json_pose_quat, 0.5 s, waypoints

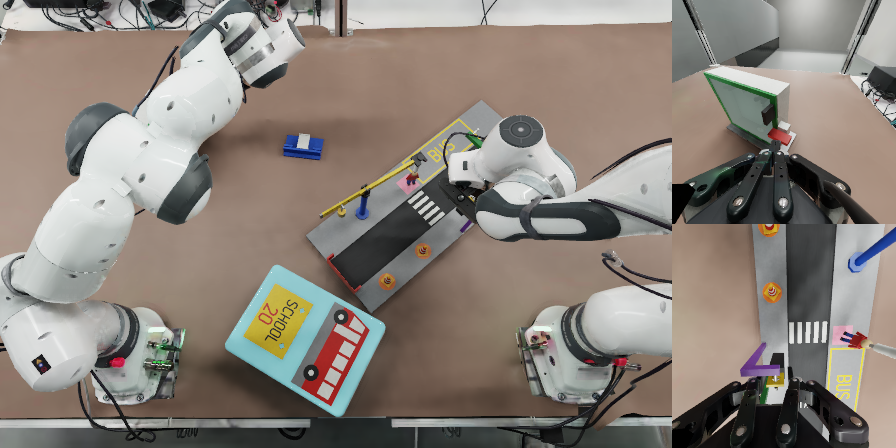R 316 -309 116, 6 -7 -100, 77 64 0, 34. L 593 396 143, -13 82 -56, 99 16 0, 0. Camera -80 21 1045, 34 1 -94, 0 -100 -1
{"right": {"position": [0.316, -0.309, 0.116], "rotation": [0.040, 0.427, 0.903, -0.018], "gripper": 0.034}, "left": {"position": [0.593, 0.396, 0.143], "rotation": [0.357, -0.573, -0.672, -0.304], "gripper": 0.000}}

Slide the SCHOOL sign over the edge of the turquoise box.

{"right": {"position": [0.312, -0.304, 0.181], "rotation": [0.040, 0.424, 0.905, -0.018]}, "left": {"position": [0.593, 0.396, 0.144]}}
